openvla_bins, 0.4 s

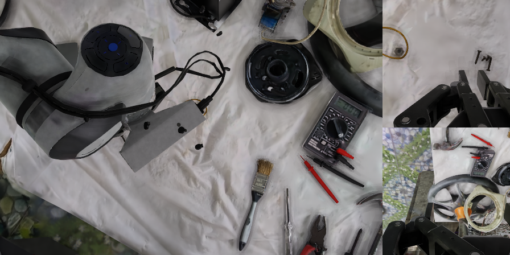R 299 146 481, 20 -21 96, -89 -44 9, 88. L -104 -10 867, -4 23 97, -79 59 -17, 20. Camera 886, 0 -20 -98

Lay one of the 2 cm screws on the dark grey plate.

128 128 128 128 128 128 255 117 133 127 129 125 111 56
